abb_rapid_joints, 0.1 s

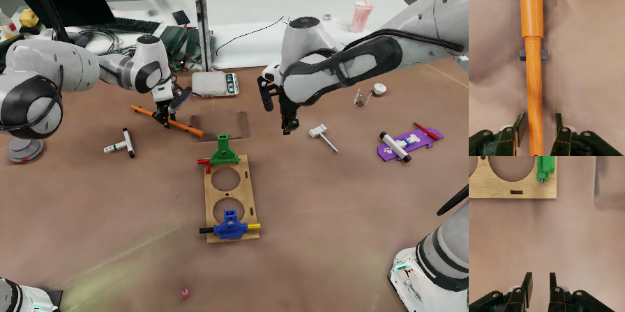R joints 19 6 14 -129 -2 133 -55, 438 -227 160, -1 0 -100, 100 2 -1, 24. L joints -25 54 -5 -75 6 128 93, 653 171 16, -2 0 -100, -83 56 2, 39. Camera -202 3 857, 62 -6 -79, -10 -99 0
T_ROB_R: MoveAbsJ [19.5,5.6,13.9,-128.8,-2.3,133.4,-54.7], vmax, fine, tool0;
T_ROB_R: g_MoveTo 23.7;
T_ROB_L: MoveAbsJ [-25.4,54.0,-5.1,-74.5,5.7,128.5,92.5], vmax, fine, tool0;
T_ROB_L: g_MoveTo 38.8;

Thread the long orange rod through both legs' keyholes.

T_ROB_R: g_MoveTo 23.8;
T_ROB_L: MoveAbsJ [-25.1,54.3,-5.4,-73.9,5.4,128.3,92.7], vmax, fine, tool0;
T_ROB_L: g_MoveTo 38.4;
